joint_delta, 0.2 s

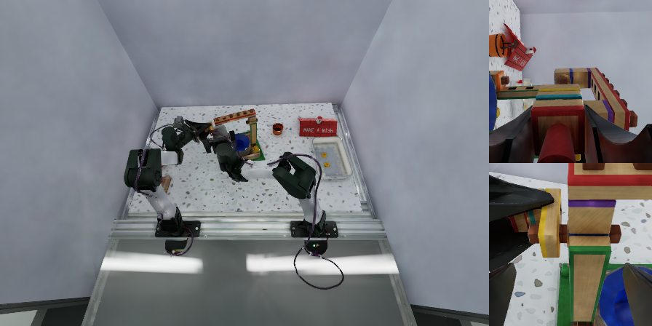R joints 61 114 73 42 44 -2, 368 117 205, 96 29 0, 29 -96 1, 85. L joints 1 103 45 56 44 -88, 432 171 198, 73 -68 1, -1 -1 100, 31. Camera -208 -47 932, 51 5 -86, 1 -100 -5

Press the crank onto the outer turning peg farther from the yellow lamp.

R480521540478481497501 L500499499500500500469
